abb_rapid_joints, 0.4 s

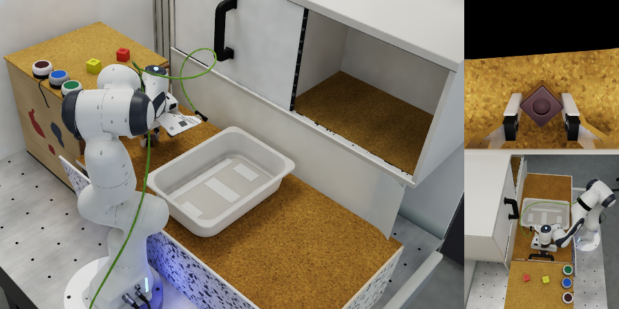R joints 30 -15 9 -149 15 140 -13, 336 296 21, 2 18 -98, 100 -7 0, 45. Camera -620 -923 1254, 58 50 -64, 69 -72 5
MoveAbsJ [30.2,-14.8,9.1,-148.9,15.0,140.3,-12.8], vmax, fine, tool0;
g_MoveTo 44.6;

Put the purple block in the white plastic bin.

MoveAbsJ [28.6,-23.8,6.6,-146.5,13.3,128.5,-13.8], vmax, fine, tool0;
g_MoveTo 0.0;
